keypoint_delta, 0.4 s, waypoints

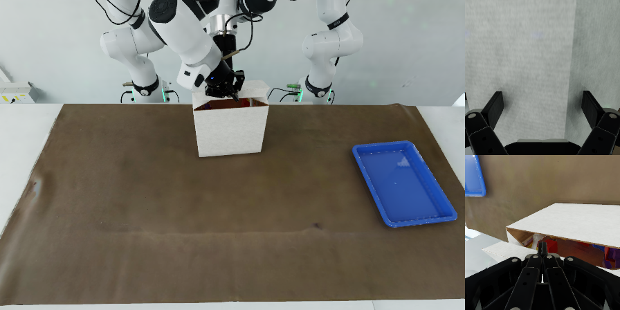R 22 578 627, 47 87 18, -88 48 -4, 0. L -3 620 715, 8 70 -71, -8 71 70, 87. Camera 876, 2 82 58, 100 -2 0

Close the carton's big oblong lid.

R496498531491503505498498506 L503506499502504506502499498
